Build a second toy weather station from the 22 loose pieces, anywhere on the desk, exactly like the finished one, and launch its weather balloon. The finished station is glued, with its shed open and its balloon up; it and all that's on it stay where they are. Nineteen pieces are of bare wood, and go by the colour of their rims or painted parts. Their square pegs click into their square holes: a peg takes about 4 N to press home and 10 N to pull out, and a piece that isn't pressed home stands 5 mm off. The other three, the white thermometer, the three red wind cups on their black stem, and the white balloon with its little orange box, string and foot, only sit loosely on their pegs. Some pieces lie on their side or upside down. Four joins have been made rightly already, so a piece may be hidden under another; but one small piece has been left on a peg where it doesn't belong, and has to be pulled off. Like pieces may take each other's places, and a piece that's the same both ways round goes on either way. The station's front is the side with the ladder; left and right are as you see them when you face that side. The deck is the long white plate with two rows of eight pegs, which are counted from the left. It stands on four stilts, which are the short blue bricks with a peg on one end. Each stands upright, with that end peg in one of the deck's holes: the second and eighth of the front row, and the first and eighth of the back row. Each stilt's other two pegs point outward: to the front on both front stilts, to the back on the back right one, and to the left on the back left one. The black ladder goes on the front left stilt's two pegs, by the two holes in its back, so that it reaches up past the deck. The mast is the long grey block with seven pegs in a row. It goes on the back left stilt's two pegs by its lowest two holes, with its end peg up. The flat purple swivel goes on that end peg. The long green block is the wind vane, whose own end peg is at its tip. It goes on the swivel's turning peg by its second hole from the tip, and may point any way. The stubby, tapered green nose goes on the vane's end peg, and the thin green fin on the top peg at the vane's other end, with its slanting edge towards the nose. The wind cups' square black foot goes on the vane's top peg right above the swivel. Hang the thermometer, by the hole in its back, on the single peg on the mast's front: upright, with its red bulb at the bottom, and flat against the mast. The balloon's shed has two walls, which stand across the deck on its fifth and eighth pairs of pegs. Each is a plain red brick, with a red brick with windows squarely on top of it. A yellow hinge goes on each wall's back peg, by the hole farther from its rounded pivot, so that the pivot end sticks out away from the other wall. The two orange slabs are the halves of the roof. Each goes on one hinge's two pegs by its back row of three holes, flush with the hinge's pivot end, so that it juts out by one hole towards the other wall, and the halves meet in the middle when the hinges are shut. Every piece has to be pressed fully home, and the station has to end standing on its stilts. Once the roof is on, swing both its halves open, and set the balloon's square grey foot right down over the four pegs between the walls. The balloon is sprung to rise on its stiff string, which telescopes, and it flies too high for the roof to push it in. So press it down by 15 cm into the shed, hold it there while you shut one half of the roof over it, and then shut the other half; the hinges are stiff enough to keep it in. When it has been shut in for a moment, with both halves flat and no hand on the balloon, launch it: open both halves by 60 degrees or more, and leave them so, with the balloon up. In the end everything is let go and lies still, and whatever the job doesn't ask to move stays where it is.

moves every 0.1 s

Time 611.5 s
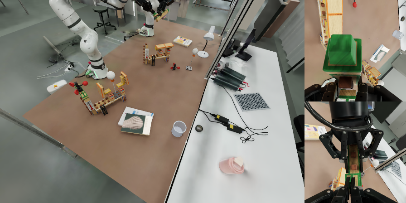C554 R505601572583556503539447425006e359553499 L517608571480572433541444428032e493550726

R507516492503504499495 L499491502
R506516492502501498495 L500492502
R505515493497497500495 L500494502
R504513493493494502495 L499495501
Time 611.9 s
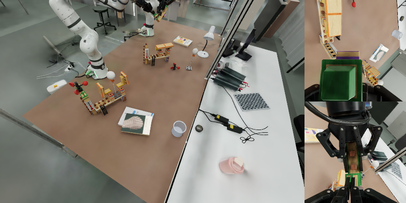C554 R505602571584554505538447424006e358553499 L517607571480571433541444428032e492550727

R504512494492496504495 L500495501
R504511495493499505495 L500495501
R504511495497502505495 L500496501
R505512495500504504495 L500496501
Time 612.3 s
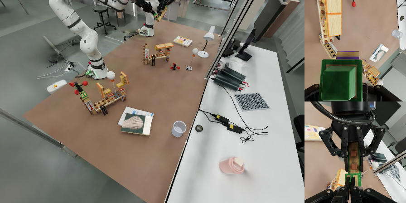C554 R505602571584554505540444427006e358553499 L516607571480571433541444428032e492550727

R505512495501504504495 L501496501
R505511495500504504495 L501496501
R505512495500503504494 L501496501
R505512495499503504494 L501496501
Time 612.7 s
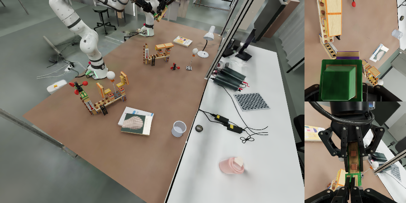C554 R505602571584554505539445426006e358553499 L516607571480571433541444428032e492550727

R505512495499503504494 L501496501
R505512495499503504494 L501496501
R505512495499503504494 L501497501
R505513494499503504494 L501497500
R505514494499503504494 L501498500
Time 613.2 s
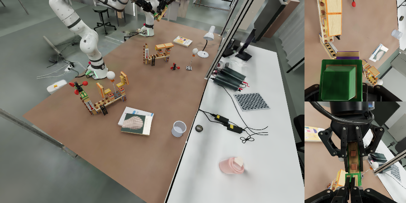C554 R505601571584553505539445426006e358553499 L516606572480571433541444428032e492550727

R505514494499503504494
R505514494499503504494
R505514494499503504494
R505514494499503504494
R505515493500501502494
R506516493501500500494
R505517492503499497494
R505517491504499495494
R504517491503501498494 L499500498
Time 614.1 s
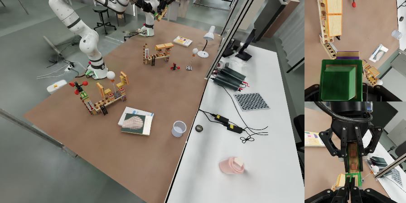C554 R506601571587548510539446425006e357553500 L517606572480571433542444428032e492550728

R503517492501504500494 L498500498
R504516492501505502494 L498499498
R505516492502506502494 L499499498
R505515492501503501494 L499499498
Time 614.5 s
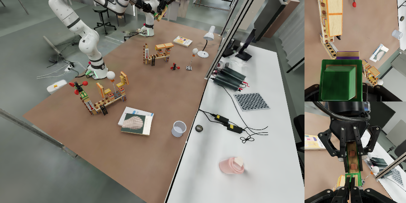C554 R505601571588547510536448423006e355554501 L517606572480571433541444428032e492550728

R505515492499501501495 L499499498
R505515491496497502494 L499499497
R505515491493495504494 L499499497
R505515491492495506495 L499499497
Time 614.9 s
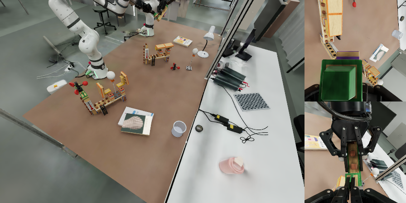C554 R505601571588546512539446425006e355554501 L517606572480571433541444428032e492550728

R506515492492497507494 L499499498
R506516493495499507494
R507518493498500507494 L501502499
R508519494499501507494 L502503499
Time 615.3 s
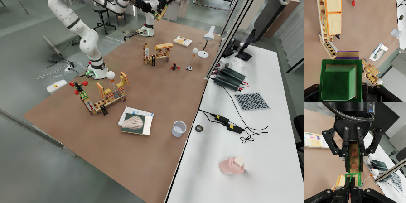C554 R504600571587547514541444428006e355553498 L516605572479571432541444428032e492550728

R509519494499501506494 L503503499
R509519494498502506494 L503503499
R509519494499503505494 L503503499
R509519495499504504494 L503503499
R509519495500505504494 L503503499
R509519495500505504494 L503503499
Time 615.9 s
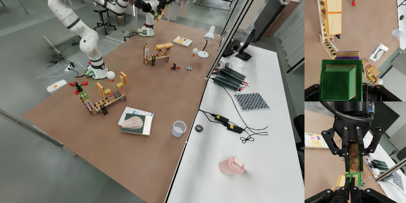C554 R504601571587547513541445427006e355553498 L516606572479571433541444428032e492550728

R509518494499505504494 L503502499
R509517494499504504494 L503502498
R509517494498504504494 L503501498
R509517494498503504494 L503501498
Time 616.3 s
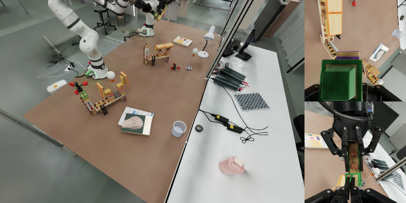C554 R504601571587547513540446426006e355554499 L516606572479571433541444428032e492550728

R509517494498503504494 L503501498
R509517494498503504494 L503501498
R509517494498503504494 L503501498
R509517494498503504494 L503501498
R509517494498503504494 L502501498
R509517494498503504494 L503501498
R509517494498503504494 L502501498
R509517494498503504494 L502501498
R507514495499503503494 L502502498
R506512496499502503494 L502503498
R504509496499502502494 L502504498
R503509497 L501504498
R502507497500501501494 L501505498
R501505498 L501505498
R501505498 L501505498
R501505498 L501505498
R501505498 L501505498
R501505498 L501505498
R501505498 L501505498
R501504498 L501504499
R501503499 L501503499
L501502500
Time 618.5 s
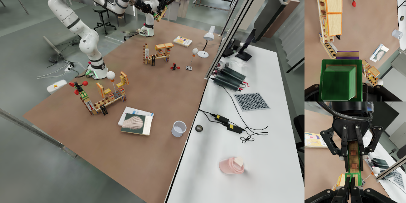C554 R504602570587548513540446426006e355554499 L516607571480571433541444428032e492550727

hold
hold
hold
hold
hold
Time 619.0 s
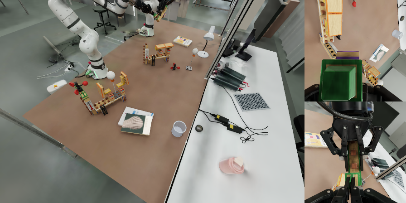C554 R504602570587548512540446426006e355554499 L516607571480571433541444428032e492550727

hold
hold
hold
hold
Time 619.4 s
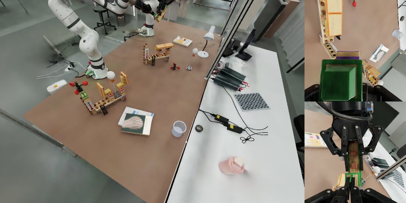C554 R504603570587548512540447426006e355554499 L516607571480571433541444428032e492550727

R498496502
R496493502
R492488504
R489484505
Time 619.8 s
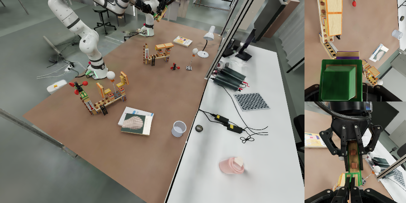C554 R504602570586549512540448425006e354554499 L516607571480571432542444429032e492550727

R486480506
R484476508499498499494
R487476508499497498494 L501502501
R490477508499496497495 L501504501
